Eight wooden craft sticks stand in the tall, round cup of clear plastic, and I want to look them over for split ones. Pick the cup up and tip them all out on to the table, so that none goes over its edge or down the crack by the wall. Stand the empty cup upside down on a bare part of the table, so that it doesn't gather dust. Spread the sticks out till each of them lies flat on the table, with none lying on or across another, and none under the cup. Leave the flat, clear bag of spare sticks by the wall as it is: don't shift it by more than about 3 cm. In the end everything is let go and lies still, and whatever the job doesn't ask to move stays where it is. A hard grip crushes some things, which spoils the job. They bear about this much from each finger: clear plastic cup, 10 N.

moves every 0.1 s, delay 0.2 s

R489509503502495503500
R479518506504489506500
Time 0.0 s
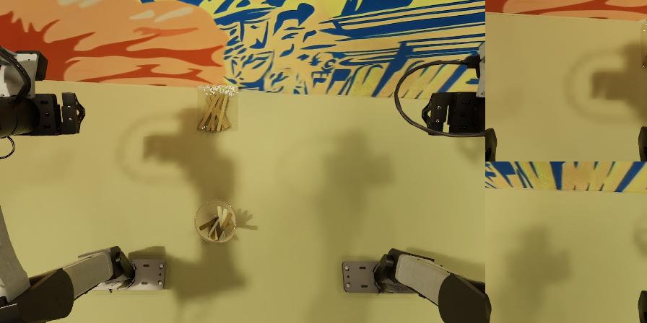C572 R588642319499588547600502499098 L409640322498587549600502501098

R459531510508479512500
R443538511511471517500
R432542506511465520500
R428542502511462522500
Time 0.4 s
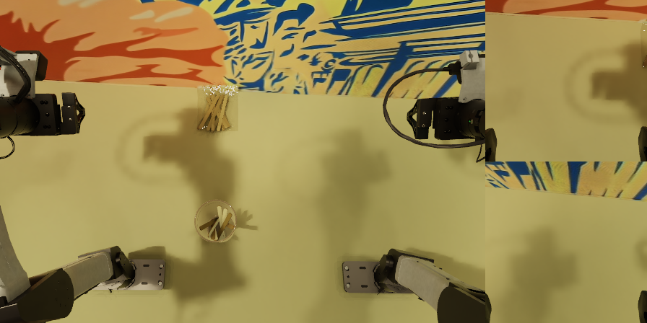C572 R582651323489585551599507511098 L409640322498587549600502501098

R427539497512462522500
R428536492513461523500
R429532485513461523500
R431529481512461524500
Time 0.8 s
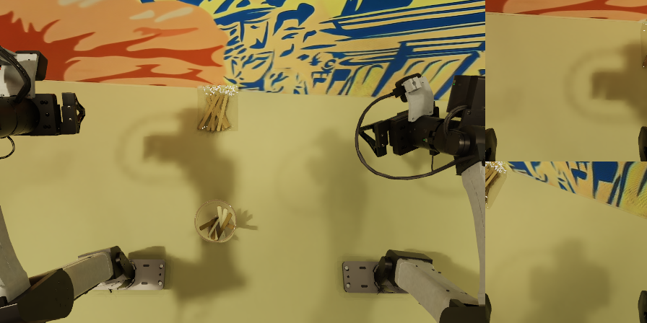C572 R562668326455574550586521546098 L409640322498587549600502501098

R432528475511461524500
R434530471510461524500
R437528464510461523500
R439526460509461523500
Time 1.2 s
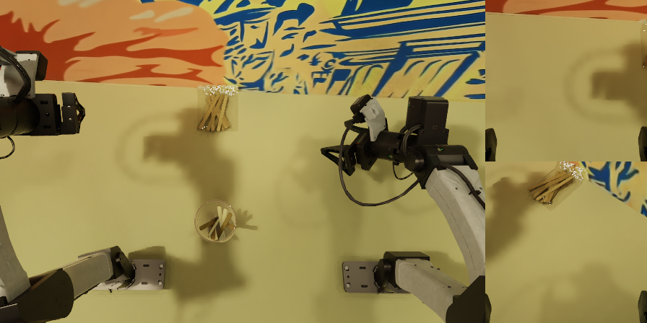C572 R542681323425555537557526578098 L409640322498587549600502501098

R442523454509461523500
R445523450508462523500
R448521444507462522500
R451521440505462521500
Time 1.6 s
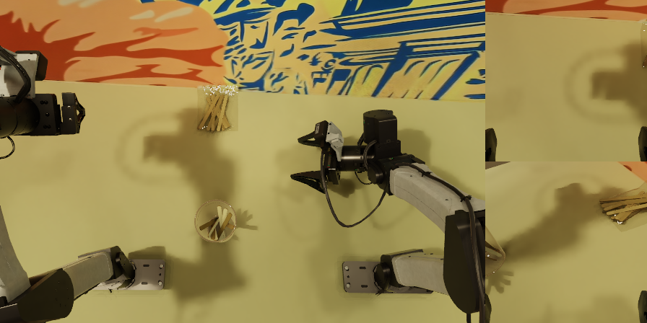C572 R521692314406534509516519597098 L409640322498587549600502501098

R458518440502465518500
R465518441498468514500
R477513454495476509500
R487511466492483504500
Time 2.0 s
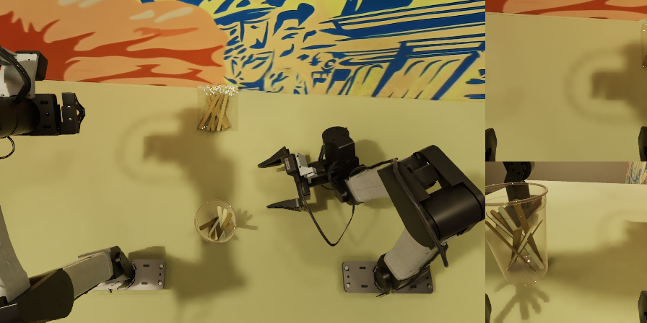C572 R503699298404514476475499597098 L409640322498587549600502501098

R495505482491490500500
R499502490492494498500
R500499495495496499500
R500498497497497500500
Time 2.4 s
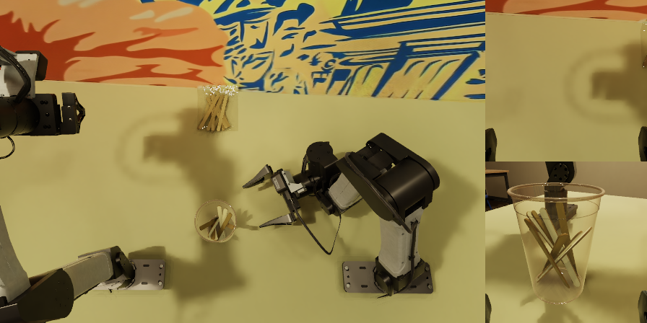C572 R499702288408507460460499592098 L409640322498587549600502501098

R499498498498497501500
R499498498499497501500
R499500498
hold
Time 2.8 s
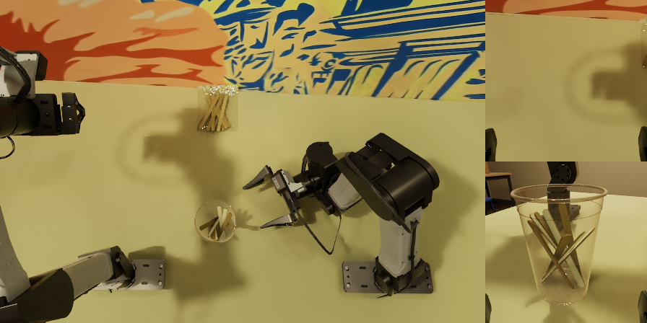C572 R499702288409506459459500591098 L409640322498587549600502501098

hold
hold
hold
hold
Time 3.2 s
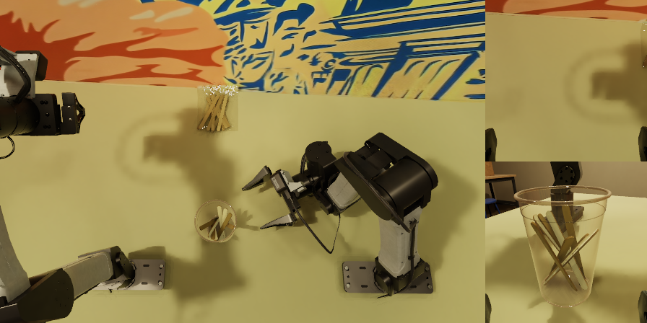C572 R499702287410506457457501590098 L409640322498587549600502501098

hold
R494502497
R488505494500498500500
R477509490499497499500
R469512489499497498500
R464513488499498498500
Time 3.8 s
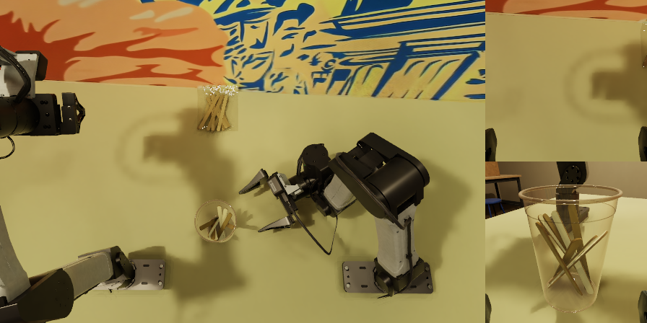C572 R496703285412505454453500589098 L409640322498587549600502501098

R463514489499499499500
R466513492499500499500
R469512493498501498500
R476507498500502498495
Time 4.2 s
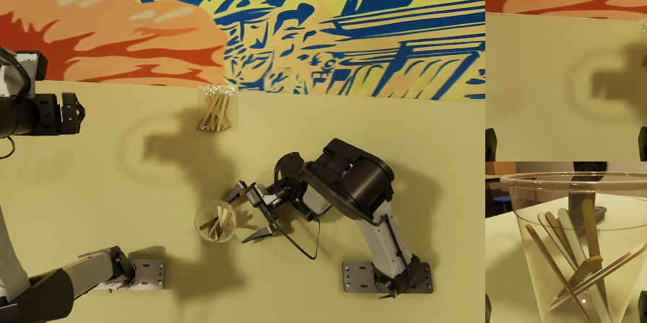C572 R485707278416505445445500584098 L409640322498587549600502501098

R483505501500503499495
R490502504501504500495
R495502505501504500495
R496500505501504500495
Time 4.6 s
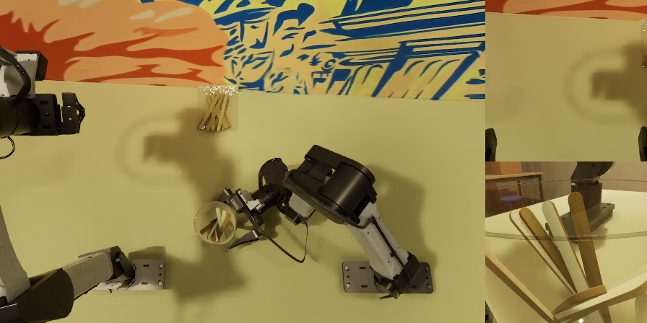C572 R478710275418506443443503582093 L409640322498587549600502501098

R497500505501504501495
R497500505501504501495
R497501505501503500495
R498500504501503500495
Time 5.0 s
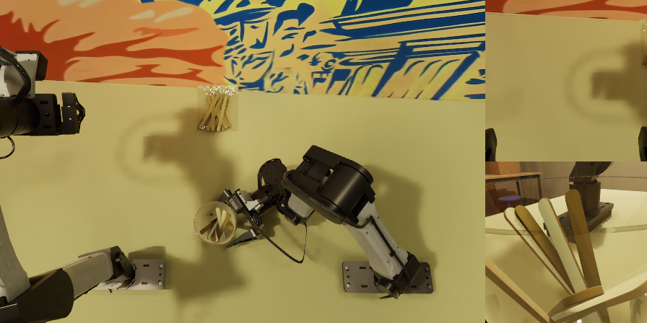C572 R478710275418506443443502582086 L409640322498587549600502501098

R498499503501502500495
R499499502501501501495
R500499501501500501495
R500499500501500501495
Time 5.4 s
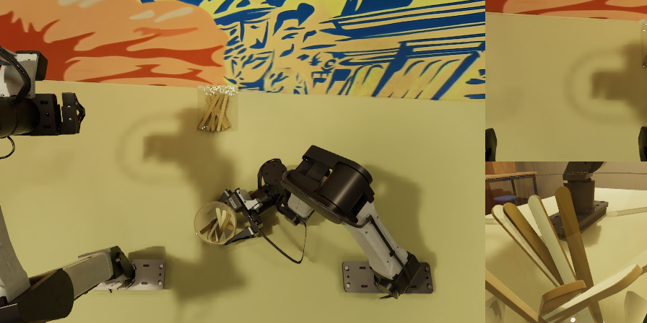C572 R477710276416506446446503584079 L409640322498587549600502501098

R500499500501500501495
R500499500501500501495
R500499500501500500509
hold
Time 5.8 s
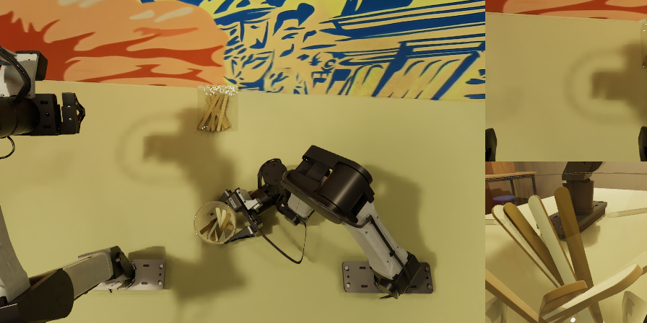C572 R477710277416506446446503584077 L409640322498587549600502501098

hold
hold
hold
R501494500
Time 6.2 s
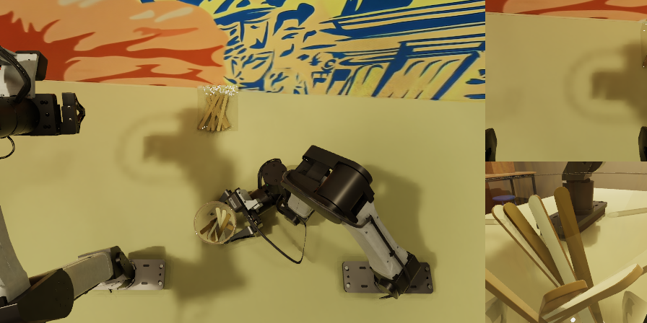C572 R477710277416506446446502584077 L409640322498587549600502501098

R502490501
R499480505500505500500
R495470510501509499500
R491470521501518497500
